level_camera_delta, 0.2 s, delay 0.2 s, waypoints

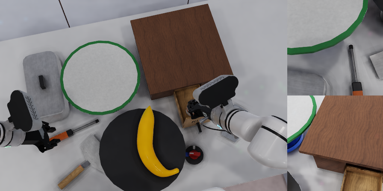R 141 930 303, -30 83 48, 85 1 52, 18. L -249 969 219, 40 90 19, 43 0 -90, 29. Camera 1024, 0 94 33, 100 0 0

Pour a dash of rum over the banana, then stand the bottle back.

R500502501500500501482 L500500500500500500501
